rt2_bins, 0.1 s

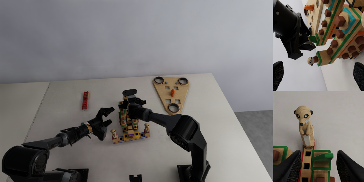R 405 3 139, 71 13 -70, 16 -99 -2, 49. L 294 120 168, 62 -70 -36, -23 27 -93, 99. Camera -96 -35 887, 62 0 -79, -3 -100 -3

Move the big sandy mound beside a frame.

0 130 123 135 128 128 123 130 128 128 128 128 128 128 3
